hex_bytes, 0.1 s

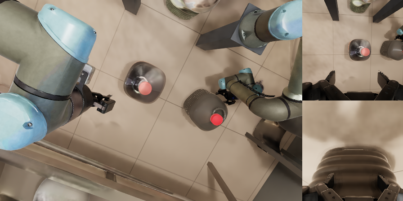R 600 1404 -311, -43 83 -35, 65 2 -76, 87. L -140 543 -96, 10 99 -5, 90 -12 -42, 87. Camera 1531, 4 97 -22, 100 -5 0

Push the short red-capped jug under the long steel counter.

7DB80D8017FB7FA815000800800800800800800019
